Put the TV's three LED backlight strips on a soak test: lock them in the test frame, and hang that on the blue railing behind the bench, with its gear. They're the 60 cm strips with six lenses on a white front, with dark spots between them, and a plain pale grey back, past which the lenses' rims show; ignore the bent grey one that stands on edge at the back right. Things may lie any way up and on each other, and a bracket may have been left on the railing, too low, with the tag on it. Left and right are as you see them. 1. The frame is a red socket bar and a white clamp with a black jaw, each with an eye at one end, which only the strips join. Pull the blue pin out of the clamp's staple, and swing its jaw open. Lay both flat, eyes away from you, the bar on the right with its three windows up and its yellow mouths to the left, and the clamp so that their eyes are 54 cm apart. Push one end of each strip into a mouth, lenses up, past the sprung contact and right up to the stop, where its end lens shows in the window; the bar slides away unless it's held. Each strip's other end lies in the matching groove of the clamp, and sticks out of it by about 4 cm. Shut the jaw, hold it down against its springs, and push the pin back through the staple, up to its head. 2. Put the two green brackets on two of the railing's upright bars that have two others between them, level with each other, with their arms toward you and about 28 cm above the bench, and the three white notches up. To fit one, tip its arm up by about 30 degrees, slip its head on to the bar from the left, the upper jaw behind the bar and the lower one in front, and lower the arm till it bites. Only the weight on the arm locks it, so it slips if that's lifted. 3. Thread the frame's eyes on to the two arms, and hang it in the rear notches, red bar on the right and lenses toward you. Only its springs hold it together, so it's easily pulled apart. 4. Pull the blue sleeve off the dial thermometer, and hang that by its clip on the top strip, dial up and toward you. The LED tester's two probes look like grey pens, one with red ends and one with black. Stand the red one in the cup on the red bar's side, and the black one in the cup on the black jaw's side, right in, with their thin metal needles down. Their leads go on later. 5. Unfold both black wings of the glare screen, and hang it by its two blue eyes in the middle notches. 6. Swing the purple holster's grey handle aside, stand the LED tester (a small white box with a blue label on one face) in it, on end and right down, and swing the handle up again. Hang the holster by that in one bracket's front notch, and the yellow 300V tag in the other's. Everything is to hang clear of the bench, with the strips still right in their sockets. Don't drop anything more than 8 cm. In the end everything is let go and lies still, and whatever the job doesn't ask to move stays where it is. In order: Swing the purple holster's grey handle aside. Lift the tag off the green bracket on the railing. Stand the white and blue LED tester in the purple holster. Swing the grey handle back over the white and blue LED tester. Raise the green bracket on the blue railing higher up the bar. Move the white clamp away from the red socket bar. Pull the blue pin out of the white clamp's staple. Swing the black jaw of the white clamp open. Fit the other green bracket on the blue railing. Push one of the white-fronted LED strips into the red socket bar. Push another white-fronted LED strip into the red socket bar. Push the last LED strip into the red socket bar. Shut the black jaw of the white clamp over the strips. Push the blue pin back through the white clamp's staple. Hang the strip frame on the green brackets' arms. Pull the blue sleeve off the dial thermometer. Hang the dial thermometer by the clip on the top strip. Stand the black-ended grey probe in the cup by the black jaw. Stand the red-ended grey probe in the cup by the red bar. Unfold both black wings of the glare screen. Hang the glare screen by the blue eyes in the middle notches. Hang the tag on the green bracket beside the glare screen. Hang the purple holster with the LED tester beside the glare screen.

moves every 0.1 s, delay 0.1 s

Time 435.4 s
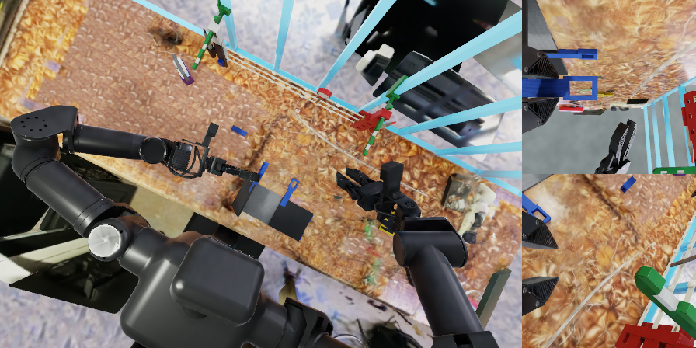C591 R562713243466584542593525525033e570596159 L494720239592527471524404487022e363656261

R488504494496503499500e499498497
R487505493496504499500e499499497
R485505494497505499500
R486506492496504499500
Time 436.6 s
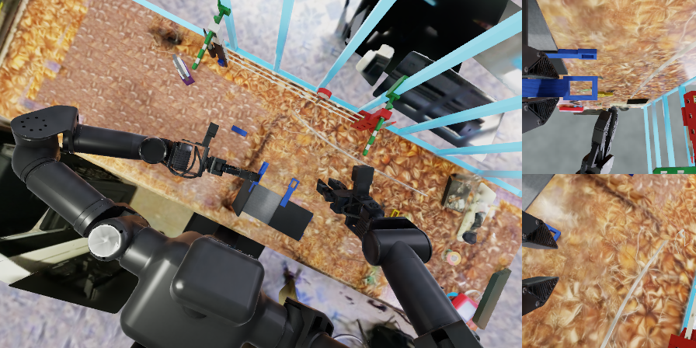C591 R549720235479592534598522501033e565592163 L494720239592527471524404487022e363656261

R488506494497504499500e501502502
R488507493497504498500e502502502
R485507492497504499500
R485507492497505499500
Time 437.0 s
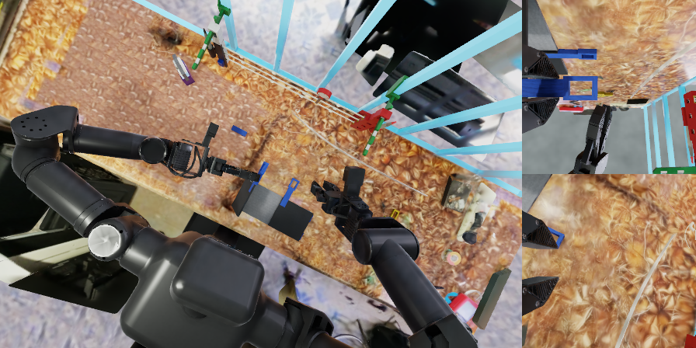C591 R545723233484594531598519493033e565592165 L494720239592527471524404487022e363656261

R486507493496505499500
R487506493497504499500
R488507494497503498500
R486508493497504498500
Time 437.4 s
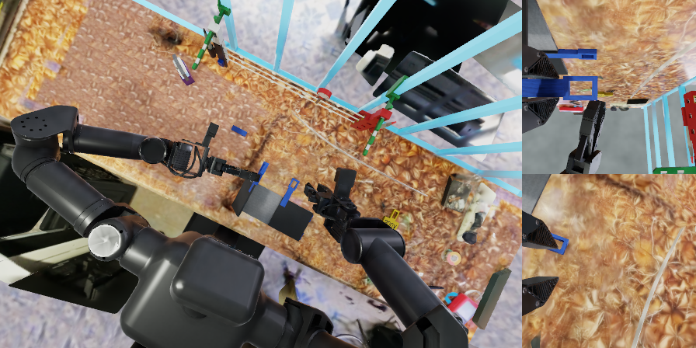C591 R542725231488595529598517486033e564592167 L494720239592527471524404487022e363656261

R486508493497505499500
R486508492497505499500
R486509492497505498500
R487508493497503499500
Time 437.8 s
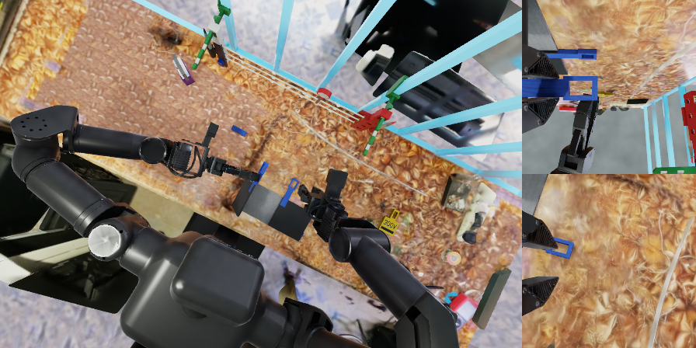C591 R537728229493596526596513477033e563593171 L494720239592527471524404487022e363656261

R487508493497503499500
R488508494498505498500
R486509492497505498500e508513509
R486510492497504498500e511516509
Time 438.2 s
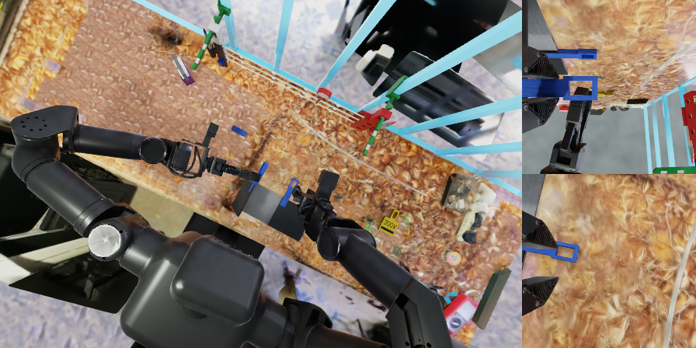C591 R534731227498597523595509470033e563595176 L494720239592527471524404487022e363656261

R485509494498504500500
R486508493498504500500
R491505495498503499500
R492506495e511516503
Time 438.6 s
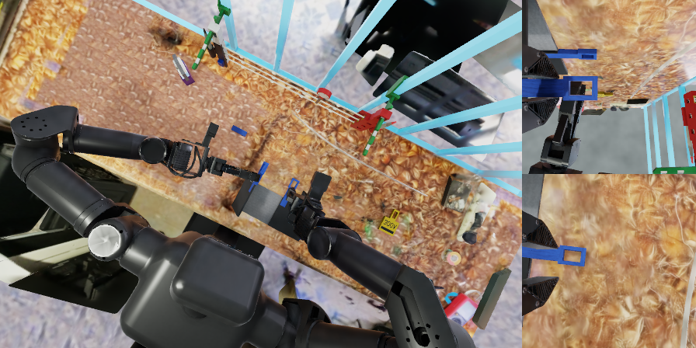C591 R530734225502598520593506463033e566600180 L494720239592527471524404487022e363656261

R493507497499502499500e515520502
R491508496499503500500
R491507496499502500500
R493507496e509516503
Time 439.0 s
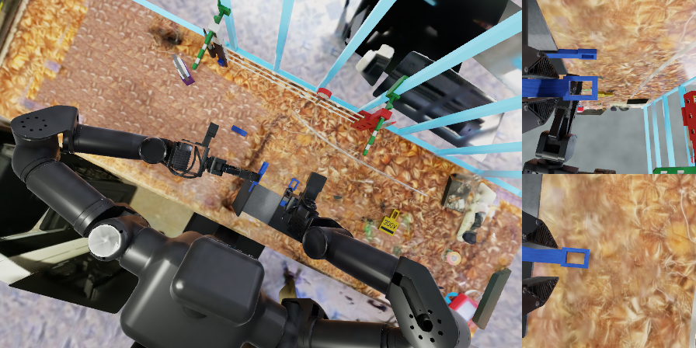C591 R528737224504598519592504460033e569606182 L494720239592527471524404487022e363656261

R494506497499501500500e511518501
R494506497499502501500
R495505499499502500500
R496504499
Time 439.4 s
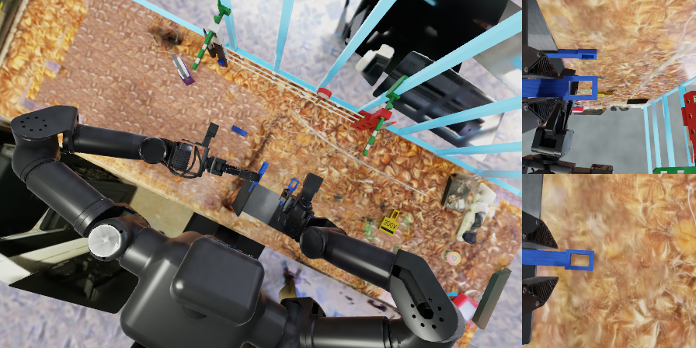C591 R526739223505598518591503458033e572611183 L494720239592527471524404487022e363656261

R496503499e509515499
R498503499500501499500e511517496
R496504498
R496503499
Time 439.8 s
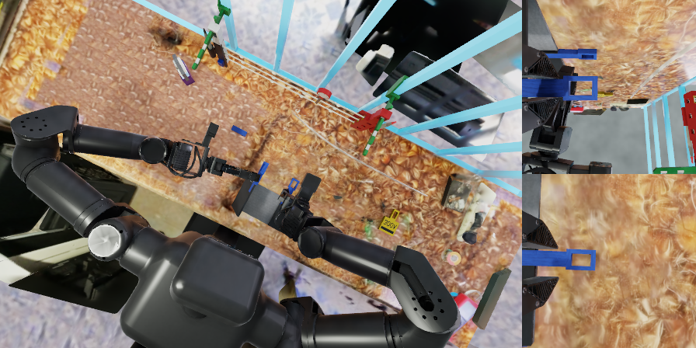C591 R525741223507598517590501456033e574615184 L494720239592527471524404487022e363656261

R497502498499501500500
R497501499e505510498
R497502500e507512497
R497503500
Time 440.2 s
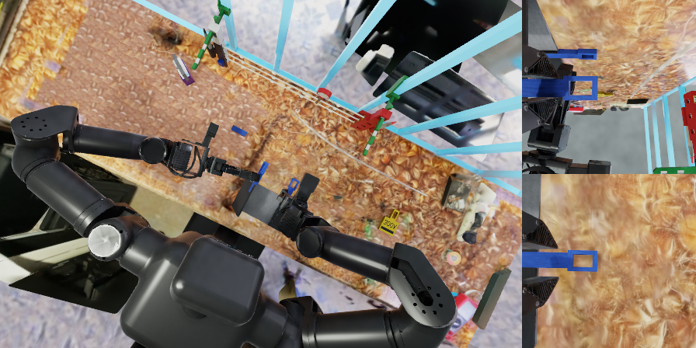C591 R525741223508598516589500455033e575618184 L494720239592527471524404487022e363656261

R497502499
R498501500500501500500
R498501500
R498502498e504510499
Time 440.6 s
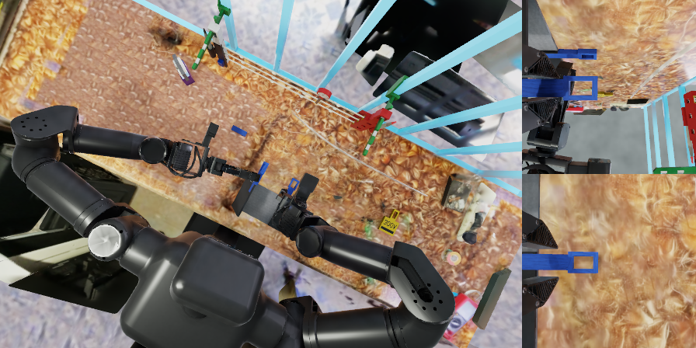C591 R524742223508598516589501454033e576621184 L494720239592527471524404487022e363656261

R498502498499501500500e505511499
R496503498
R497502500
hold
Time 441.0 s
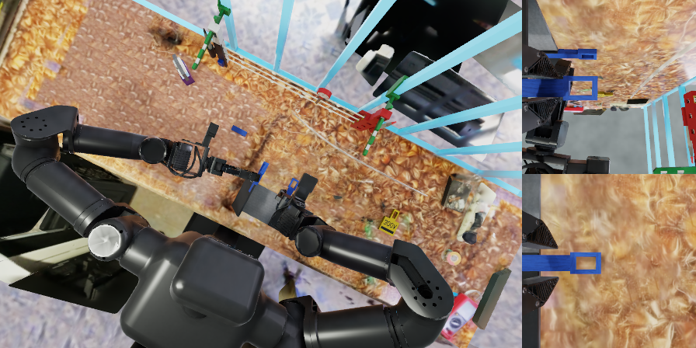C591 R523743222508599515588500453033e577623184 L494720239592527471524404487022e363656261

hold
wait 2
R501502501
R501504501
R501505500
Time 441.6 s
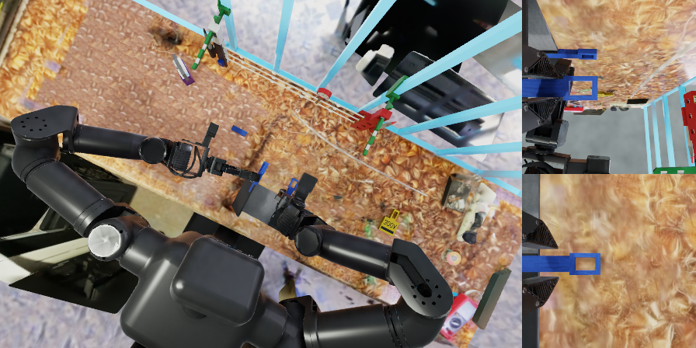C591 R523744222508599515588500453033e577624185 L494720239592527471524404487022e363656261

R501506500
R501505500
R501505499
R501504499e502508500
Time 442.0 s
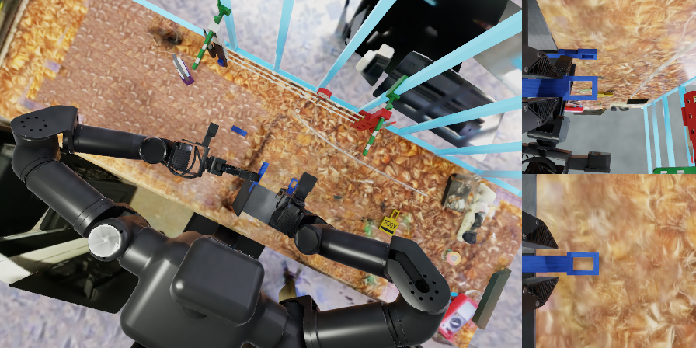C591 R524745223508599515588500453033e577625186 L494720239592527471524404487022e363656261

R501504499e502508500
R500504499
R499503500
R500503500
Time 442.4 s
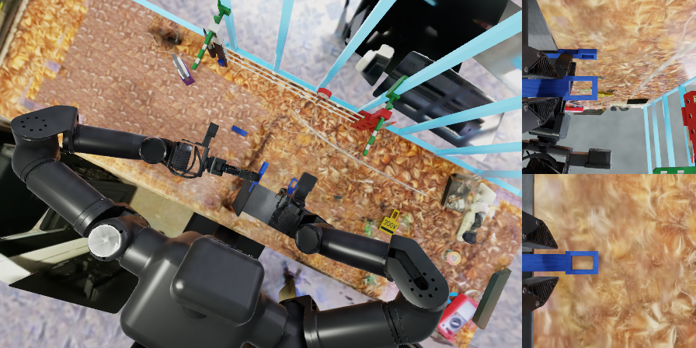C591 R524747223508599515588500453033e577627186 L494720239592527471524404487022e363656261

R500503500
R500503500
R500503499
R501503500
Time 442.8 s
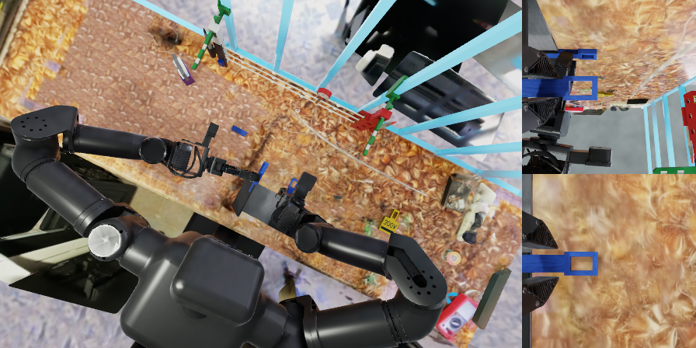C591 R524748223508599515588500453033e577627186 L494720239592527471524404487022e363656261

R501503500
R501503499
R500503499
R500503499
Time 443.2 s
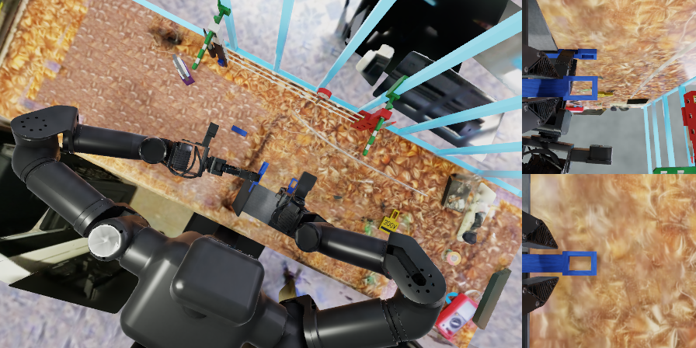C591 R524749223508599515588500453033e577628186 L494720239592527471524404487022e363656261

R500502499
hold
hold
hold
R500500500500501499484 L500500500500500500515
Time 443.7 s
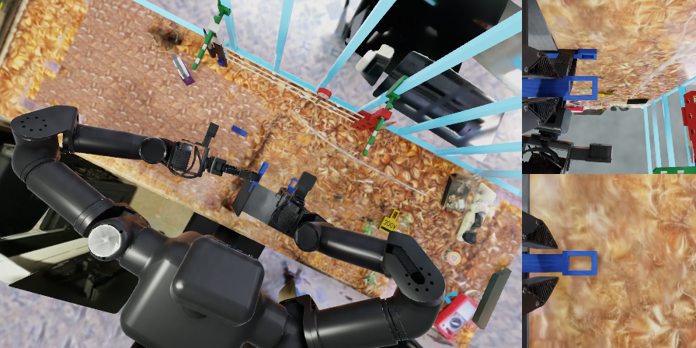C591 R524749223508599515588500453033e577628187 L494720239592527471524404487022e363656261

R500500500500501499484 L500500500500500500515
R499500499500500500487 L500500500500500500512
R499500499500499501495
R499500499500499501495
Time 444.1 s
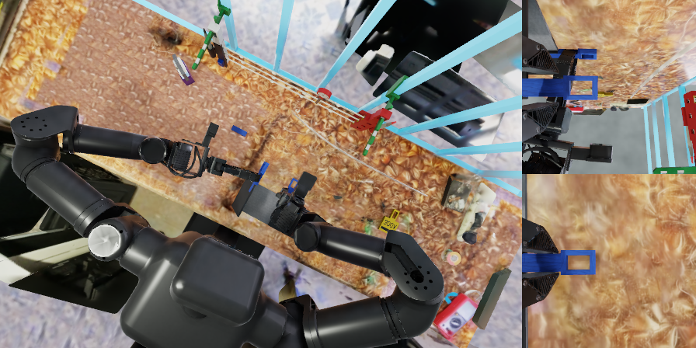C591 R524749223509598516588500453022e577628187 L494720239592527471524404487035e363656261

R499500499500500500495
R500500499500500500505
hold
hold
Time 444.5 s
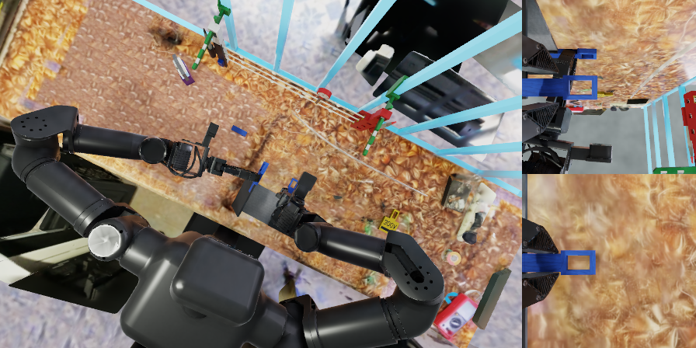C591 R524749223508598516588500453022e577628187 L494720239592527471524404487035e363656261

hold
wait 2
R500494498502500505500 L502501499503500507500
R500489498505500510500 L504503499507500513500
R503486498506501512500 L506498499509500514500
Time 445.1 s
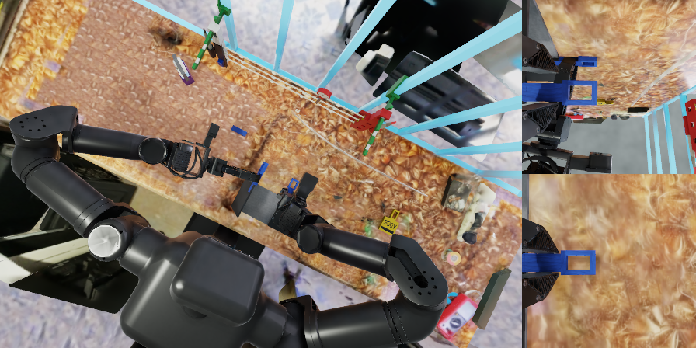C591 R524748223501598519588508453022e579627180 L494722238588538472535408483035e363655261

R504486497506501512500 L507498499509500514500
R504485497506501512500 L507498498509500514500
R505485497506501511500 L507498498509500515500
R504491498503501506500 L505497498505501508500
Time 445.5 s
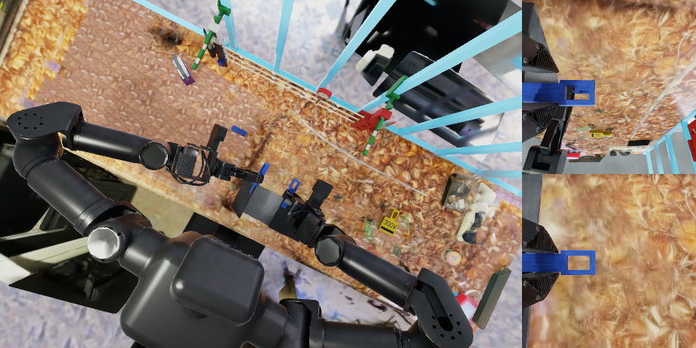C591 R525742223484595528585528455022e585625162 L496723238577560480555421473036e367653265

R505491498503500507500e505505465 L503498498505501508500
R504487498506500510500e505508452 L500503501507500513500
R506491499504502507500 L502499500505501508500
R506491499504501507500 L502500500505501509500
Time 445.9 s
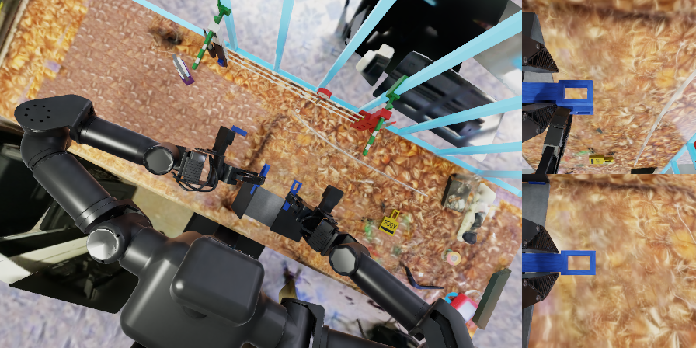C591 R526738222475591533581538456022e586627147 L497723238569571483564430467036e374652270

R506488499506500510500 L500503501508500514500
R506491499504501507500 L501502500506501509500
R506491498503501507500 L501503500505501509500
R507489498505500509500 L499504502507500514500
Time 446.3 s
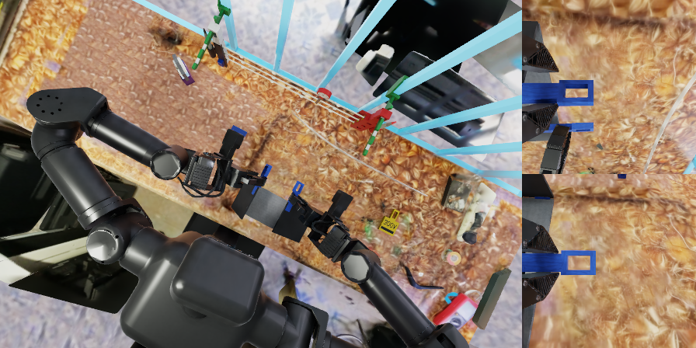C591 R527735221464585538576550459022e586631135 L497724238558581489573443462037e383649276

R506492499504500506500 L499503501506500511500
R506492498504501507500e494517473 L497504502505500511495
R508489497506500510500e493507476 L495505503507499514495
R507492499504500507500 L496505503505500511500
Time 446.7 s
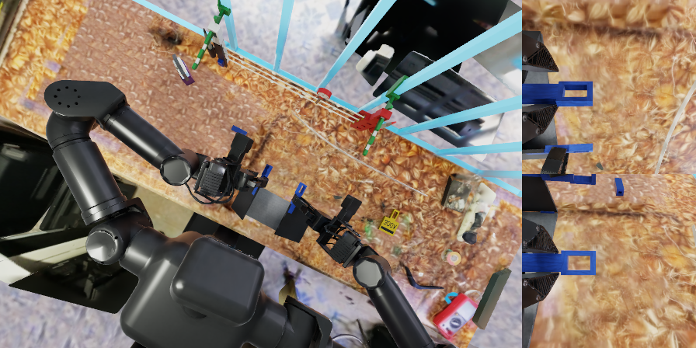C591 R529731220453576545568563463022e584634126 L496724238543590498581460457037e395647281

R507495498502500504500 L492503503504500508490
R506494499503500505500 L490497507505500508495
R507495497503500506500 L487496506505500509500
R506496497503501505500 L491496506504501506500e504498501
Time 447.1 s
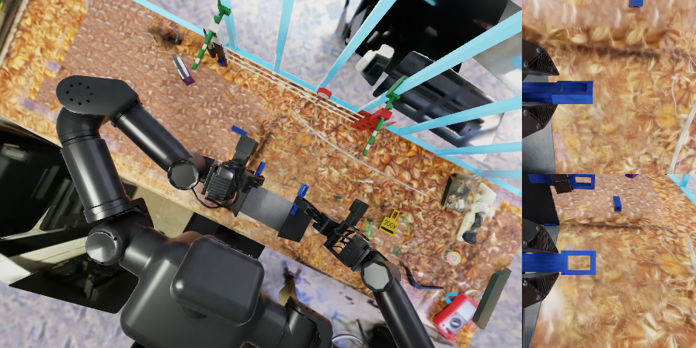C591 R531729219448571547564569466022e583633123 L492725240532595502585472456029e401645282

R505497498502501503500 L491498506502501504500e495501499
R505498498501500502500 L489500507501500502500
R505497498501500503500 L487501509501499502500
R504497498502500503500 L485501508501499502500
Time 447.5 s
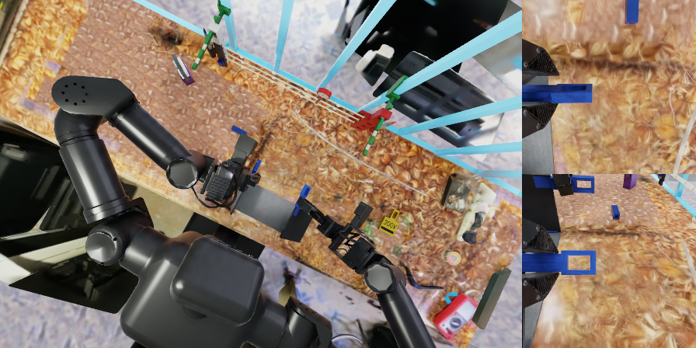C591 R532727218444566550559574468022e582630123 L488725243527596505586479454029e399644282

R504498498502500503500 L486500508501499502500
R504498499502500503500 L486500508502500502500
R504497499501500503500 L486500508502500502500
R503498499 L490500505
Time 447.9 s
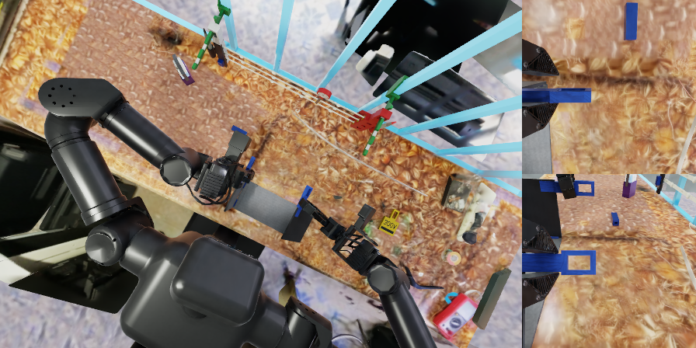C591 R534726218441562551556578470022e582629123 L482725246524597507587482454029e393643280

R502498499501500502500 L491502505
R502498499502500503500 L489505505
R503498498502500503500 L487506506
R504498498501500503500 L487506507
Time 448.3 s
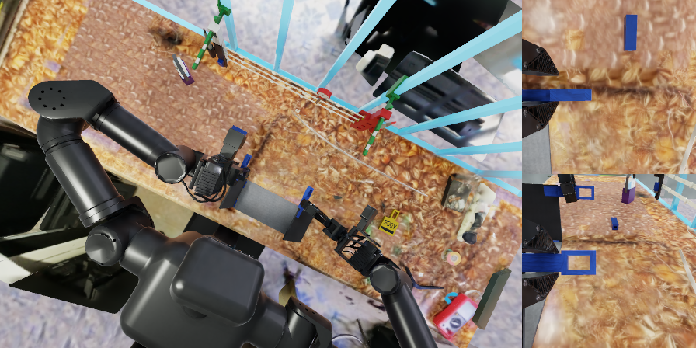C591 R534725217439559553553580472022e582629122 L479726247524597508587482454029e388644278

R504498498501500503500 L487505507
R504497499502500503500 L487506507
R503498499502500503500 L487506508
R502498499 L490504506
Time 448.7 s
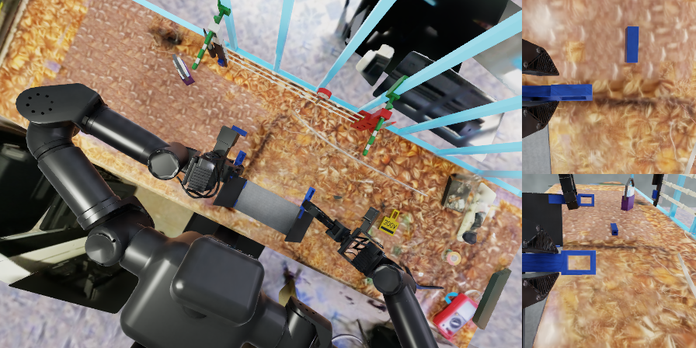C591 R536724217436555554549583474022e582630122 L473729250524597507587482454029e381645275

R502498499501500503500 L491506506
R503498499502500504500 L491509506
R503499498502500504500 L489511506
R503498498501500503500 L489511505
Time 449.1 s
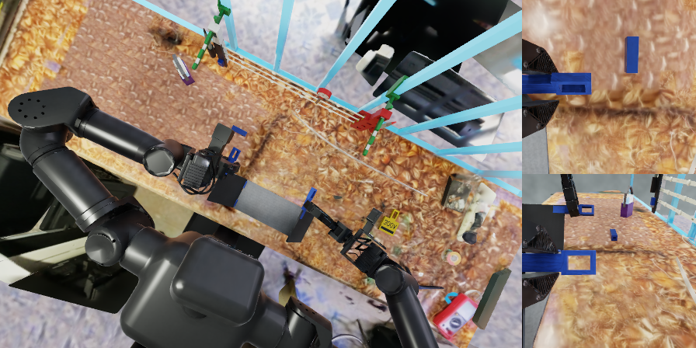C591 R537724216434551555546586476022e582630122 L470731252524597508587482454029e375646272

R503498498501500503500 L489511505
R502498498502500504500 L488511505
R502499498501500504500 L488511506
R502499498 L491508504
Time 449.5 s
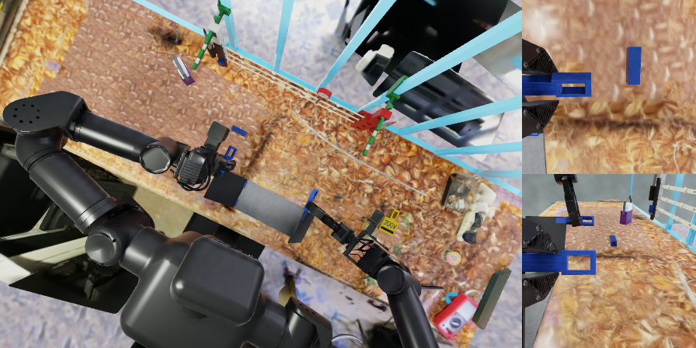C591 R538723216432546556542588478022e582632122 L466735254524597508587482454029e371648269

R502499498501500503500 L493509503500499502500
R502498498502500503500 L494512503
R502499498501500503500 L494513503
R502499499501500503500 L494512502500500501500
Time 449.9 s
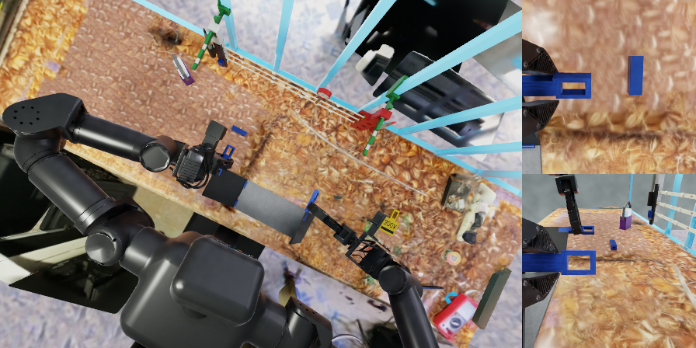C591 R539722215430543557539590479022e582633121 L464739255523597508587483454029e370649268

R501499499501500503500 L494510502
R501499499 L495510501500500502500
R501499499501500502500 L495509501
R501499499 L496508501
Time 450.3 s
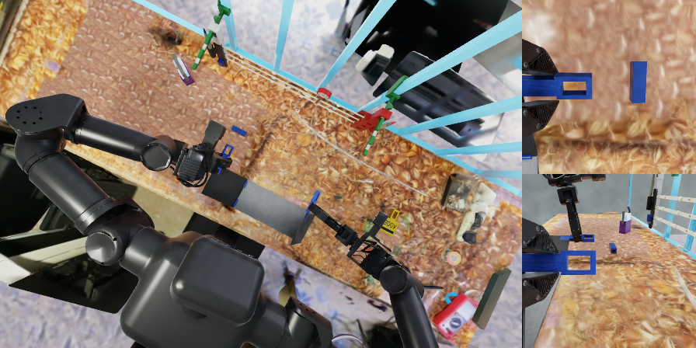C591 R540722215429540558536591481022e582634121 L462743256521597508587485454029e370650268

R501500499501500502500 L496507501
R501499499 L496507501501500501500
R500499499501500502500 L496506501
R500499499 L497505501
